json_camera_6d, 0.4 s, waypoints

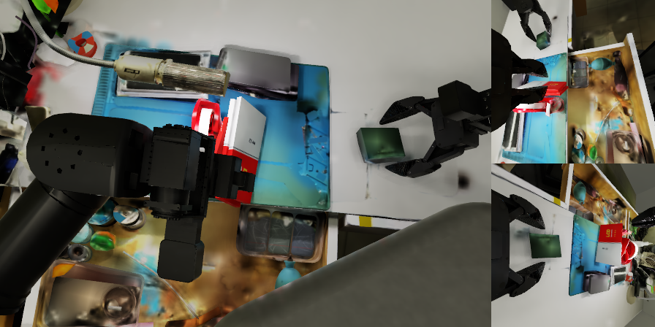R 254 -33 902, -65 22 73, -5 -97 25, 80. L -17 28 768, 23 10 97, -96 -12 25, 20. Camera 880, 0 -25 -97
{"right": {"position": [0.254, -0.033, 0.902], "rotation": [-0.759, -0.126, -0.639, -0.048, -0.968, 0.248], "gripper": 0.080}, "left": {"position": [-0.017, 0.028, 0.768], "rotation": [-0.140, 0.988, -0.068, -0.962, -0.120, 0.245], "gripper": 0.020}}

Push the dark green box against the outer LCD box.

{"right": {"position": [0.253, -0.034, 0.902], "rotation": [-0.759, -0.125, -0.639, -0.048, -0.968, 0.247], "gripper": 0.046}, "left": {"position": [-0.017, 0.028, 0.768], "rotation": [-0.140, 0.988, -0.069, -0.962, -0.119, 0.246], "gripper": 0.021}}
